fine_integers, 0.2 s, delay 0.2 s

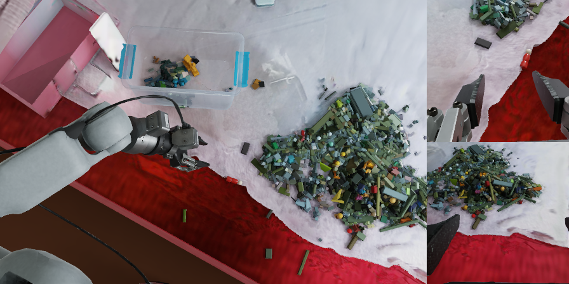R 305 -335 228, 80 20 -57, 25 -97 1, 100. L 395 195 116, 33 -52 -79, -81 -58 5, 49. Camera 125 25 1274, 25 14 -96, 48 -88 0
30533,-33534,22817,-26741,-3416,-13939,10040,39500,19546,11565,24016,-12140,7890,4851

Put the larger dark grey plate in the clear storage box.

30533,-33534,22817,-26741,-3416,-13939,10040,42365,14774,10290,23279,-15349,5757,4850
